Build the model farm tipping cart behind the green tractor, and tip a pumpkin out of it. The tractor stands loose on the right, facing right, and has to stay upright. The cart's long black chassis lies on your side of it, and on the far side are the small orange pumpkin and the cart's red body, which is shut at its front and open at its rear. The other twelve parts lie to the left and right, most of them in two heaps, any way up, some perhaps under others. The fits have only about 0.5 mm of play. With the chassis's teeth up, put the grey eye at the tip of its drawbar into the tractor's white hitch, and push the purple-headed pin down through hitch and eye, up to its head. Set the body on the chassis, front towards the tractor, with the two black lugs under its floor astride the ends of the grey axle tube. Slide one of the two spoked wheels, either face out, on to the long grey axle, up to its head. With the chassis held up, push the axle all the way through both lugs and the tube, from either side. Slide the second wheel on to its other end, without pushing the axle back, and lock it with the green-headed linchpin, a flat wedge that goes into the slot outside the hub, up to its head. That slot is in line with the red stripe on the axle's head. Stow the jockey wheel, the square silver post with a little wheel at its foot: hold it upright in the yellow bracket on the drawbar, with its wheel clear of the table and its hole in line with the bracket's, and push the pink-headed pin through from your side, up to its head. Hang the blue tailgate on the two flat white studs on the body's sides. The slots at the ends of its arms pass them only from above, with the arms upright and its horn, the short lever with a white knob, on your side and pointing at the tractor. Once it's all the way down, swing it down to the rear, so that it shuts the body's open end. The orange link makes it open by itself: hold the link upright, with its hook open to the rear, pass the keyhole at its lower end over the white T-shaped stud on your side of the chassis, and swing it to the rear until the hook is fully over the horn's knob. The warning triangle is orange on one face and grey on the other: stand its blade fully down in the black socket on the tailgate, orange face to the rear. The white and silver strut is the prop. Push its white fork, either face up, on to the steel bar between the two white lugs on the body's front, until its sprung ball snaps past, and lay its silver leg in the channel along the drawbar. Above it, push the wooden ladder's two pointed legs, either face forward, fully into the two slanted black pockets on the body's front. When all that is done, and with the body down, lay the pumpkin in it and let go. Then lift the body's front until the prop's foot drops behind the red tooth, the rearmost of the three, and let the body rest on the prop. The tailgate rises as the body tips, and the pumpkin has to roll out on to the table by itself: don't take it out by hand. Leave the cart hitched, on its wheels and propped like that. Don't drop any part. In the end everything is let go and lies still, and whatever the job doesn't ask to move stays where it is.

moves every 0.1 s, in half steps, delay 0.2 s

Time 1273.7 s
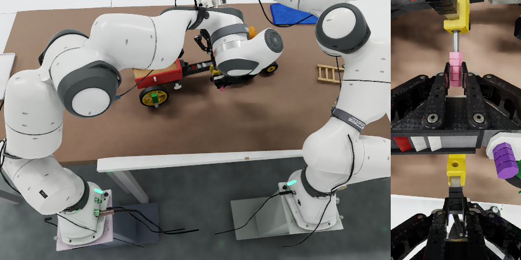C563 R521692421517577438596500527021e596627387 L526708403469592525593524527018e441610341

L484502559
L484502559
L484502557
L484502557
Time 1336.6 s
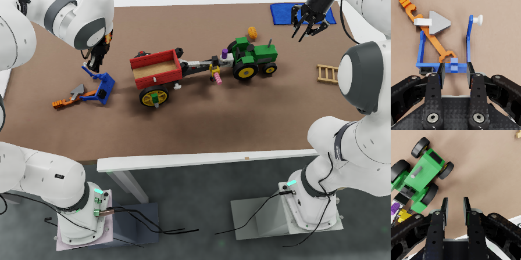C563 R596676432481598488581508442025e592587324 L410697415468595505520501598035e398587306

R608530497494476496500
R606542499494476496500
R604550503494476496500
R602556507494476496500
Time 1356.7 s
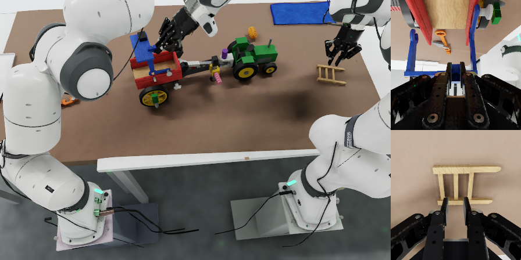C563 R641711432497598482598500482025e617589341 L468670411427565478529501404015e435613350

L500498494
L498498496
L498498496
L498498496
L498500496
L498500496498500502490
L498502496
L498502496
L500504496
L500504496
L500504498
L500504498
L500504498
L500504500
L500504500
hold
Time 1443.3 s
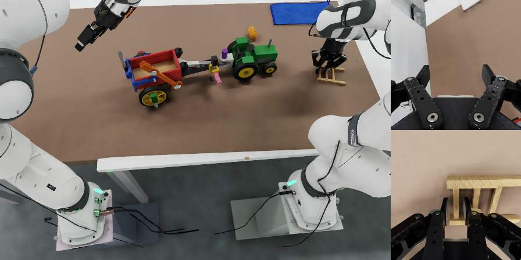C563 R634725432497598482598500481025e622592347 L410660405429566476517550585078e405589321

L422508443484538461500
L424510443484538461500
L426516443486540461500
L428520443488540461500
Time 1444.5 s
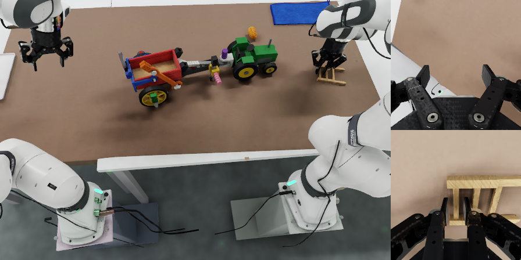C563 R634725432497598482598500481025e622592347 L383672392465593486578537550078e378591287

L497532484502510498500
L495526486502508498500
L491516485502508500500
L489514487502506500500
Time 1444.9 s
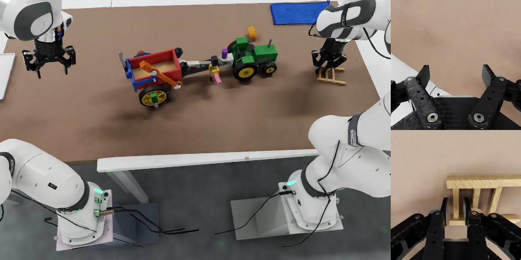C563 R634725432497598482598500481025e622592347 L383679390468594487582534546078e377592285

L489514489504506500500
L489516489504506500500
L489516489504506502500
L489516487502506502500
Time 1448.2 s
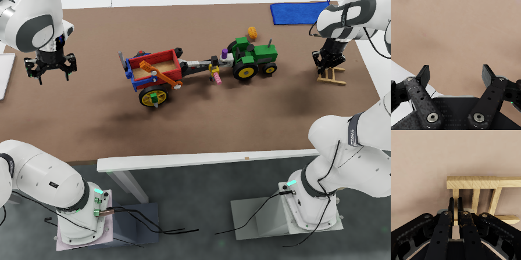C563 R634725432497598482598500482007e622592346 L382684389468594489583534544078e377593282

R500444500
R494426500502492498492
R488416499502486498492 L502496502
R474412498504474500492 L502496502
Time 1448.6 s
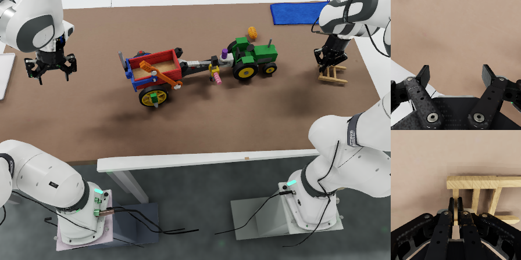C563 R635719432495598482598502482007e619591344 L382684388467594489583534544078e377592282

R464412496506464500492 L502496502
R458414495508456503492 L502496502
R458414495508452503492
R456416493508452503492
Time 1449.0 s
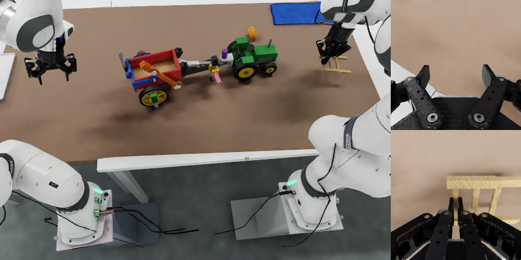C563 R631708433495599484600504495007e612588339 L382684389467594489583534544078e377592282

R456416495508452501492
R454416495508450501492
R452416497510450501492
R452416497510450501492
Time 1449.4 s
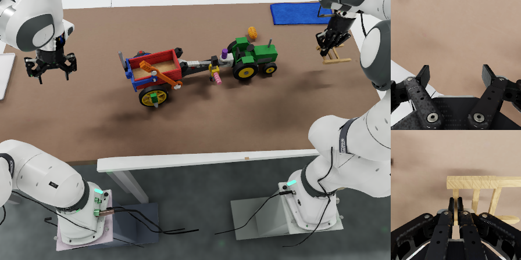C563 R625696432496599486598507521007e603587332 L382683389467594489583534544078e377592282

R454414497508450501492
R458414495508452501492
R458414497508452501492
R458416497508452503492
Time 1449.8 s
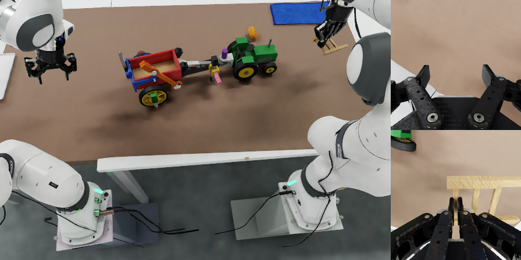C563 R616682432498599490587507549007e594586324 L382683389467594489583534544078e377592282

R458416497508450503492
R458416497508450501492
R458416497508452501492
R458416497508452501492e502500466
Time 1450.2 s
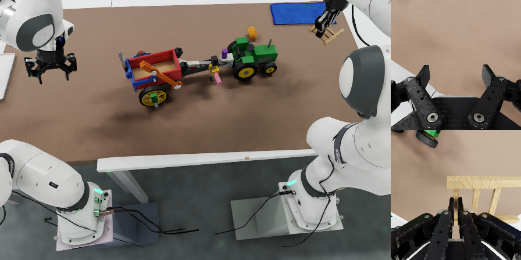C563 R610669432499600493570506571007e591587319 L382683389467594489583534544078e377592282

R458418499508454501492e506498470
R464428500506458500492
R472436500506464498492
R482450501504470498492
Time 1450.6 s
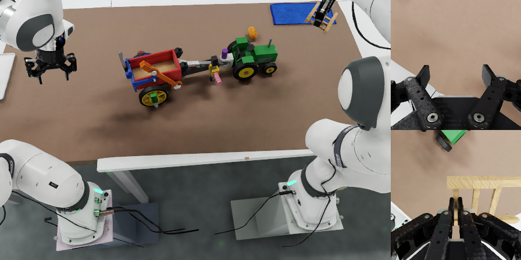C563 R603658431499600496553504585007e589587315 L382683389467594489583534544078e377592282

R488460501504476498492
R494470500502482498492
R496476500502486498492
R498482500502490498492
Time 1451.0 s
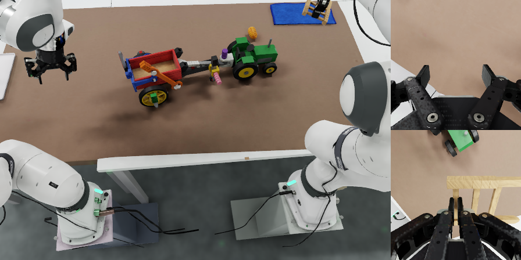C563 R599650431499600499538502593007e590587313 L382683389467594489583534544078e377592282

R500484500502492498492
R502490500
R506494500
R508496501
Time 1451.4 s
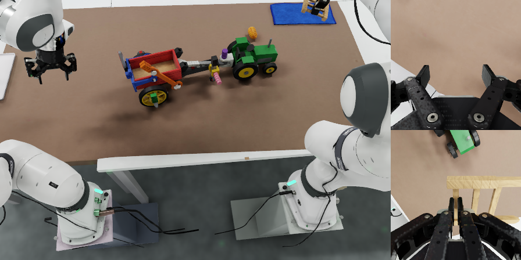C563 R597648432499600500531501595007e590587312 L382683389467594489583534544078e377592282

R508498499
R508498499
R508500499
R506500500
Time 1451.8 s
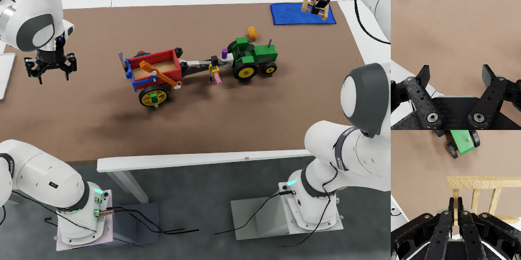C563 R597647432499600500531501595007e590587312 L382683389467594489583534544078e377592282

R506502500
R504502500
R504502500
R504502500
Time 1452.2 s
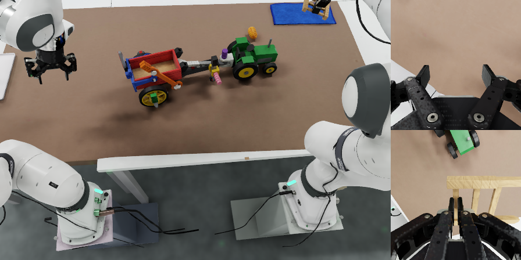C563 R598647431499600500531500595007e590587312 L382683389467594489583534544078e377592282

hold
hold
hold
hold
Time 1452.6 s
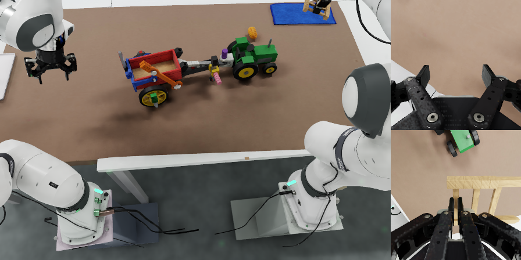C563 R598647431500600500531500595007e590587312 L382683389467594489583534544078e377592282

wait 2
R492504501500496496492
R484506501502490494492
R466508500505478490492
R452512501507466486492
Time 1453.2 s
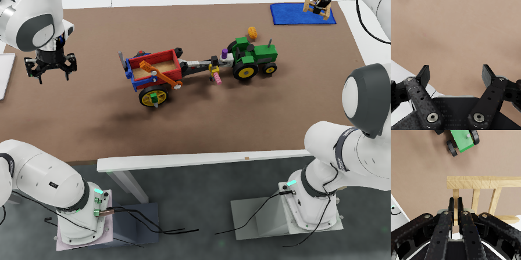C563 R598647431501600500530500595007e590587312 L382683389467594489583534544078e377592282

R442514502509456481492
R438514500510450477492
R438514498510448475492
R438514496510446475492
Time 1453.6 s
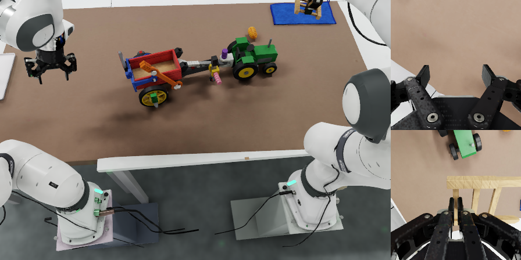C563 R590648432506600502517497599007e590587310 L382683389467594489583534544078e377592282

R440512496508446474492
R442512496506446474492
R442512498506448472492
R442512500504448472492
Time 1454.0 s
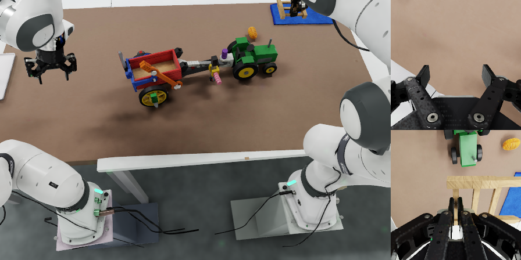C563 R578650431518598508488494599007e588588307 L382683389467594489583534544078e377592282

R442514500502448472492
R440514500500448472492
R440514502498448472492e502498506
R437514506496448472492e505496516
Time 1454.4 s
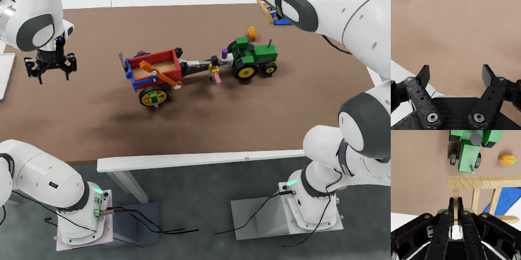C563 R570651430528595514467496594007e587588306 L382683389467594489583534544078e377592282

R431516510494448472492
R427520513490448471492
R425520517488450473492
R421518517486450473492
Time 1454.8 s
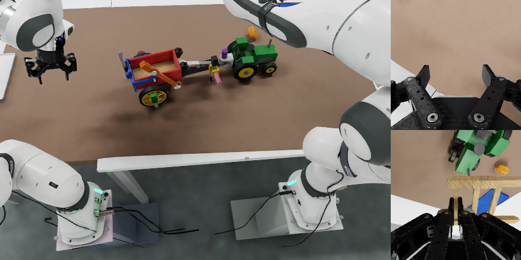C563 R561652428540589521446505584007e586588306 L382683389468594489583534544078e377592282

R421514517482452473492
R421512513480454473492
R419512513478456473492
R419512515476456472492
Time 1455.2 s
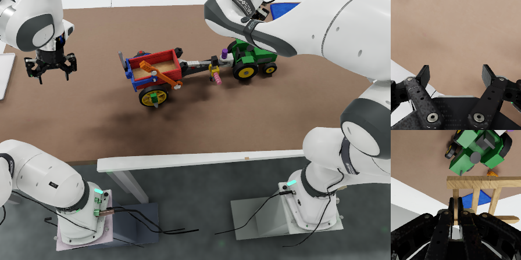C563 R550655429550581529428520567007e587588313 L382683389468594489583534544078e377592282

R431512516475464476492
R441512516477470482492
R449512519477476488492
R453512517479480491492
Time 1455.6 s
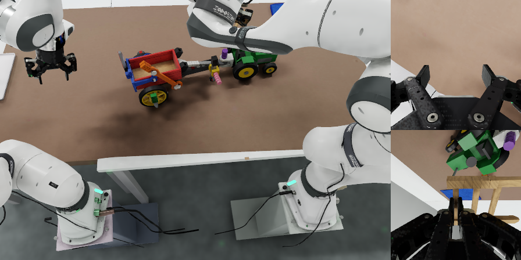C563 R542655428558574534423536552007e589588323 L382683389468594489583534544078e377592282

R441514510477476484492
R430516505473472478492e493546636
R420520503470468474492
R416524505468466470492
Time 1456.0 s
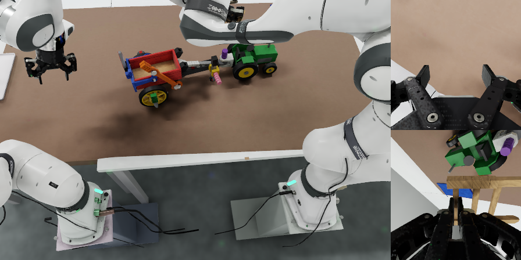C563 R536655430562569537422548541007e591590339 L382683389468594489583534544078e377592282

R417524509466468468492
R421524511464470466492
R423524511462472465492
R423524511462474465492
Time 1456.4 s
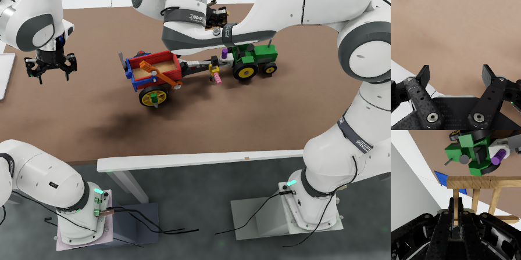C563 R525657429567561541427564523007e585597353 L382683389468594489583534544078e377592282

R425524509462476463492
R429524507462478463492
R447522507470486474492
R455526507471490478492
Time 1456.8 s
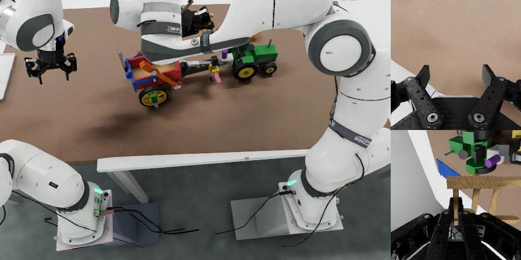C563 R513658429573551545442581502007e573607360 L382683389468594489583534544078e377592282

R465524510475492482492
R475520510477494486492
R479524509481498491492
R486526507484500495492
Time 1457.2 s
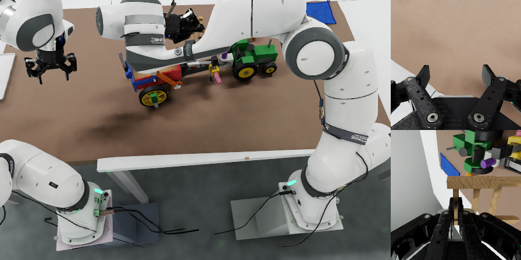C563 R507661428575547546451587492007e564614362 L382683389468594489583534544078e377592282

R488526507486500495492
R491526507488500497492
R491526507490502497492
R493524508490502497492
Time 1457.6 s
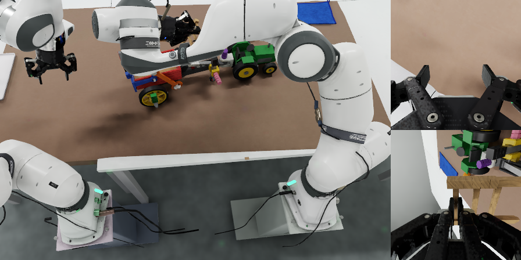C563 R504663428576547546452587490007e561616362 L382683389468594489583534544078e377592282

R493524508490502497492
R494522506490502497492
R498518506490502499492
R500516506490502499492
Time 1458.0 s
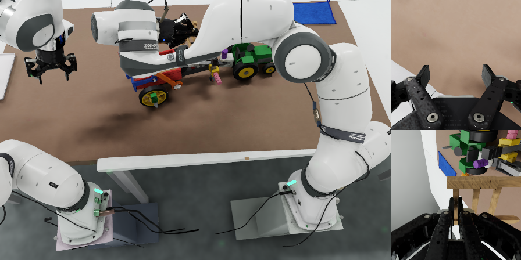C563 R503665428576547546452587489007e560618362 L382683389468594489583534544078e377592282

R501512508492502499492
R501512508492502499492
R501512508492502499492
R501512508492502499492
R502510506492502499492
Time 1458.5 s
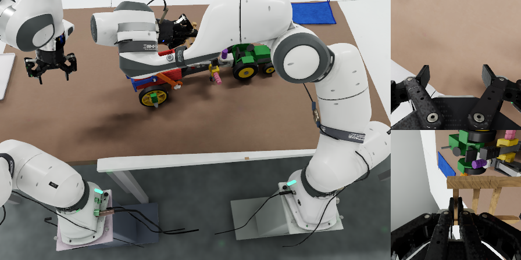C563 R503666428576547545452587488007e560619363 L382683389468594489583534544078e377592282

R500506502
hold
R498498498
R496496496
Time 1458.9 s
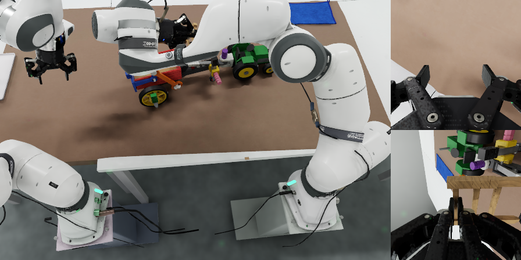C563 R503667429576549543453587486007e559620363 L382683389468594489583534544078e377592282

R498496496
R498496496
hold
hold
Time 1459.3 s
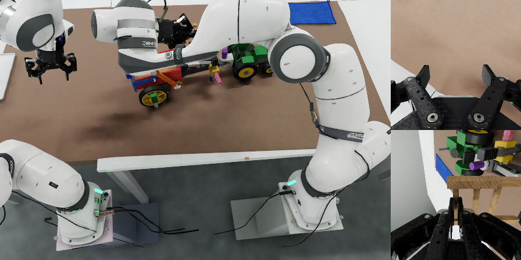C563 R503667429576549542452587486007e559620363 L382683389468594489583534544078e377592282

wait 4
R502500502
R502502502
R500504500
R498508500
R498510500
R496514500
R494516500
R492518497
R492518497
R490516497
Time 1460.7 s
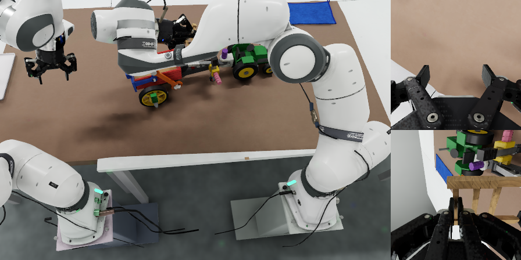C563 R503668429576549542453587485007e559620363 L382683389468594489583534544078e377592282

R492514499
R492512499
R494510500
R494508500
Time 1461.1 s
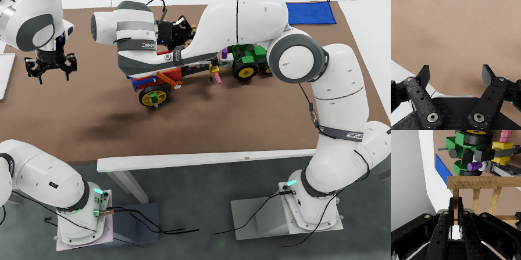C563 R502669428576549543453587485007e558621364 L382683389468594489583534544078e377592282

R494508500
R494508500
R494508500
R496506502
R496506502
R498502502
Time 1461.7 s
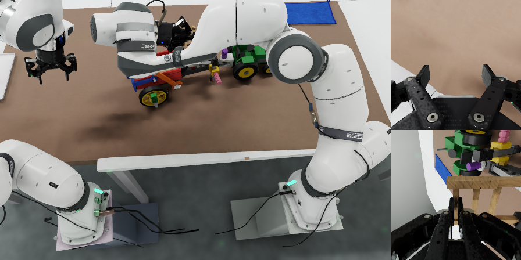C563 R502669428576548543453587485007e558621364 L382683389468594489583534544078e377592282

hold
hold
hold
hold
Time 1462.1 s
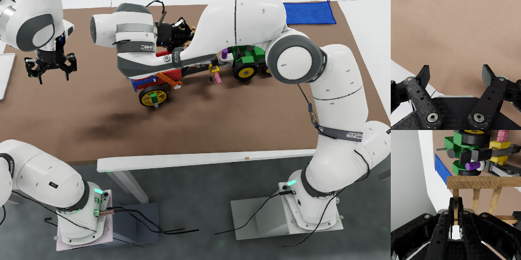C563 R502670428576548543453587486007e557622364 L382683389468594489583534544078e377592282

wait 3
R500502498
R498504498
R496508498
R494512498
R494516498
R492518497
R490518495
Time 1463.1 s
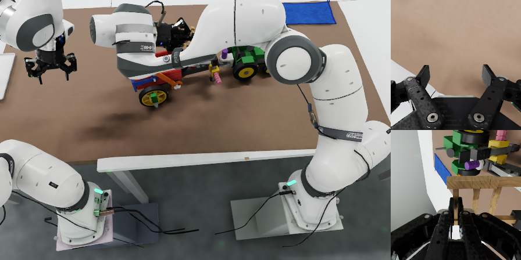C563 R501671428576548543453587486007e557622364 L382683389468594489583534544078e377592282

R490518495
R492514497
R494512498
R496508500
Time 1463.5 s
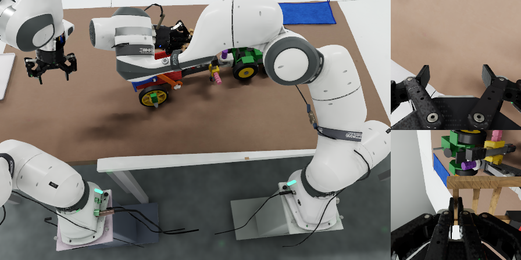C563 R500673428576548543453587486007e556623364 L382683389468594489583534544078e377592282

R498504500
R498504500
R498504500
R498504500
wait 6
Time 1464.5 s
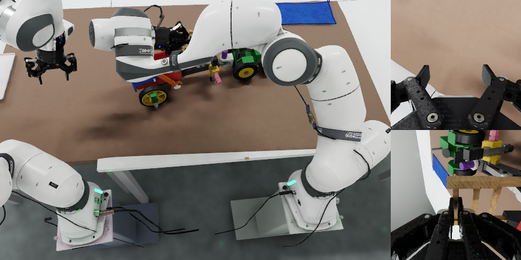C563 R499673428576549543453587486007e556624364 L382683389468594489583534544078e377592282

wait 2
R498504498500500500514
R498504500500500500512
R498504500500500500512
R500500500
R504494502
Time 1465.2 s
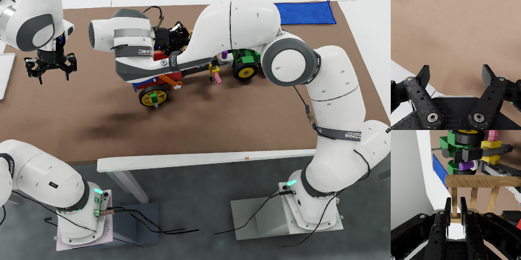C563 R499675427576549543453587486020e555624364 L382683389468594489583534544078e377592282

R506492502
R506492502
R506492502
R506492502
R506492502
R506492502
R502488500
R498486496
R491472491
R483460487
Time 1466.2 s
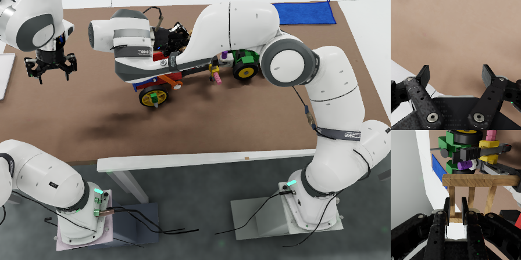C563 R499675428576549543452587486019e555625364 L382683389468594489583534544078e377592282

R473444478
R468434472
R484440461496498502540
R505450454496500506540
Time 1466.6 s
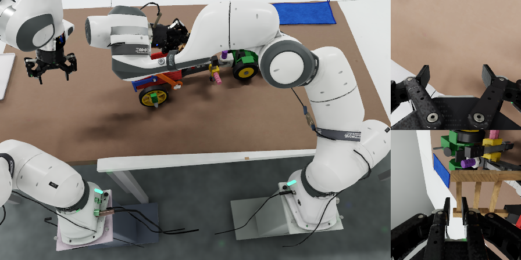C563 R497670427576549543452587487019e554625362 L382683389468594489583534544078e377592282

R531466452495500510540
R551478449493500512531
R567486448495498512519
R575492451499496512507
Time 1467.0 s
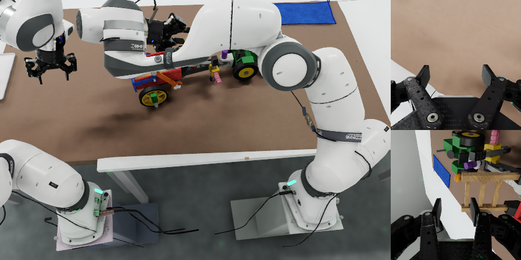C563 R496663422574552542448584486051e555622360 L382683389468594489583534544078e377592282

R579498453501496512500
R583502451501496510500
R587506452501496510500
R587506452501496510500
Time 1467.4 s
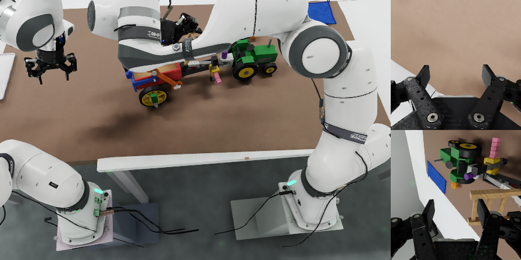C563 R505661416569560539441579483064e569610361 L382683389468594489583534544078e377592282

R585506457501498510500
R581506463503498508500e582418409
R576506469504500506500e569424396
R572506471504500504500
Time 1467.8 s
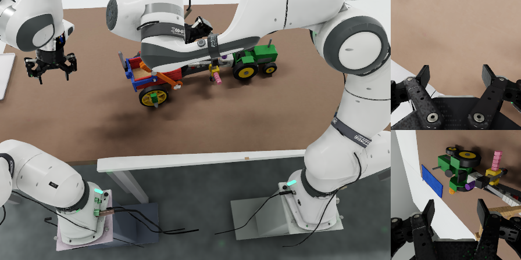C563 R513661411564566539436574481064e580601357 L382683389468594489583534544078e377592282

R572504473502500504500
R568500474502500502500
R559500482
R569500488504500498500e449476242
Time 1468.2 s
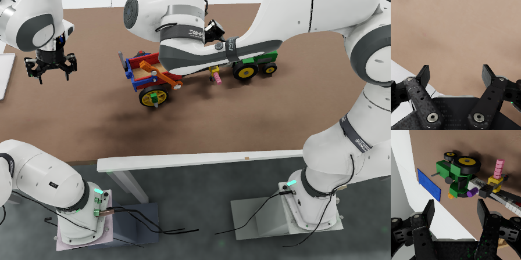C563 R521662408559571538430568480064e589592343 L382683389468594489583534544078e377592282

R577504491504500500500e451492242
R590494496508500503500e466504255
R600474498514502507500
R604470499511502511500
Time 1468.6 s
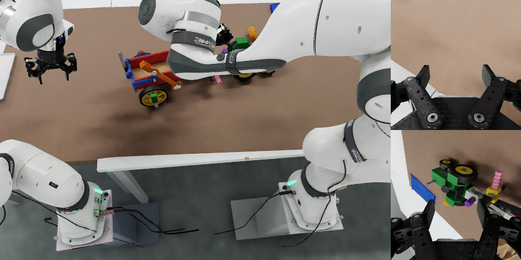C563 R528666407557575534428566476064e588588321 L382683389468594489583534544078e377592282

R606482499507500516500
R610494505503500520500
R607504515501500522500e550510415
R603510523498500524500e554504441
